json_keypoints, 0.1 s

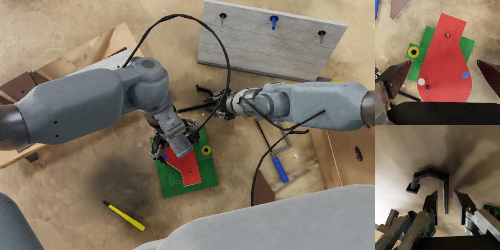R 433 -84 16, 31 51 -80, -94 1 -35, 24. L 273 25 186, -37 -17 -92, -38 92 -1, 95. Camera 112 45 1191, 22 -5 -97, -21 -98 0
{"right": {"points": [395.6, -145.4, 112.6, 453.3, -84.4, 24.1, 411.9, -83.8, 8.6]}, "left": {"points": [317.0, 45.2, 295.7, 250.8, 78.6, 185.1, 294.9, -27.8, 186.6]}}

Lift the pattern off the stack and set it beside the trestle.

{"right": {"points": [398.1, -146.6, 115.3, 456.0, -85.8, 26.7, 414.0, -85.8, 10.6]}, "left": {"points": [315.3, 46.8, 273.0, 248.8, 80.6, 162.7, 293.1, -25.5, 163.5]}}
